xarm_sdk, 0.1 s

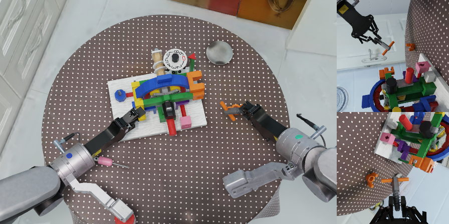R 445 -152 145, 60 46 -65, 41 52 75, 14. L 433 78 122, 70 -71 -13, -3 15 -99, 16. Camera 123 -6 1075, 32 2 -95, 6 -100 0
right.set_servo_cartesian([444.9, -152.1, 145.1, 131.0, 7.0, 133.2])
right.set_gripper_position(170)
left.set_servo_cartesian([432.8, 78.3, 122.5, -97.6, 4.6, -136.1])
left.set_gripper_position(193)

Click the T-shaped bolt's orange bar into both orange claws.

right.set_servo_cartesian([453.1, -137.7, 148.9, 126.0, 20.7, 142.6])
right.set_gripper_position(0)
left.set_gripper_position(0)
